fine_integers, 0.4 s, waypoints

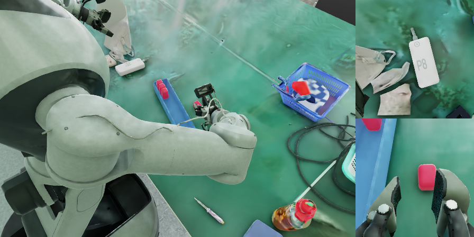R 465 -44 76, 17 89 -43, 98 -19 -1, 37. L 351 445 247, 74 -31 -59, -39 -92 0, 121. Camera 3 -475 847, 36 45 -82, 78 -62 0
46476,-4355,7633,-16996,-13906,-10719,3668,35077,44499,24733,26012,-5324,13129,12060

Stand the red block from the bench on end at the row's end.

47585,-5676,6411,-17014,-14248,-10382,3618,35077,44499,24733,26012,-5324,13129,12060
